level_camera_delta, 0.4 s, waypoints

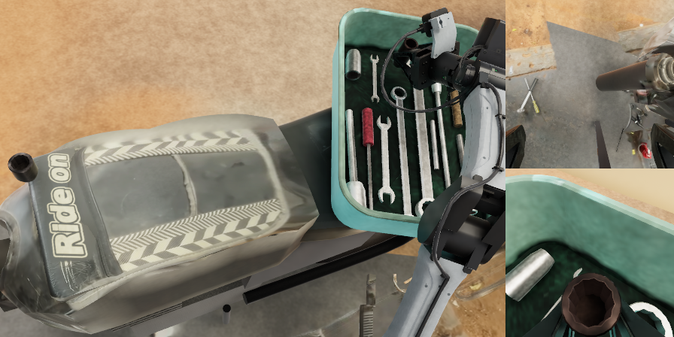R 401 680 640, -42 53 74, 86 -3 50, 30. L -410 583 118, -13 89 44, 97 2 25, 98. Camera 752, 12 88 46, 99 -13 0

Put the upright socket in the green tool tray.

R497528497497498502470 L500500500500500500500
